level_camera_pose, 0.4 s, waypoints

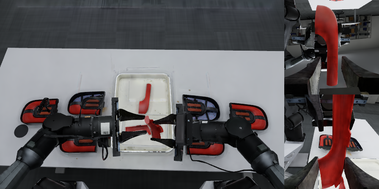R 33 597 165, -92 37 13, 9 -14 99, 44. L -12 543 167, 98 15 9, -7 -8 99, 35. Camera 856, -1 90 43, 100 2 0
R508649291408537513509486599044 L497636292598515509493492599035

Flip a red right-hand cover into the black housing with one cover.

R508649291408537513509486599030 L501638293598514510491491599036
